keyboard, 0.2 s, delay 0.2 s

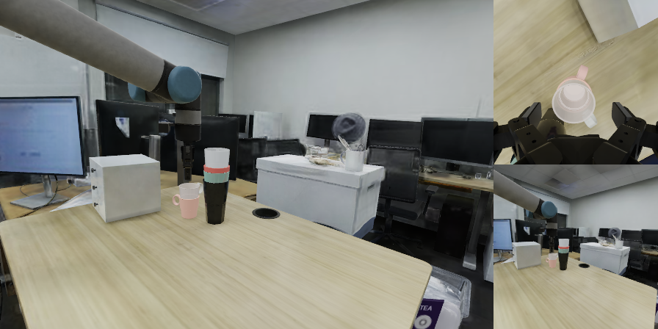R -171 196 761, 0 100 0, -22 0 98, 85. Camera 329, 1 20 98, 100 -5 0

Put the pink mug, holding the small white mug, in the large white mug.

> d1 f20 s1 x6
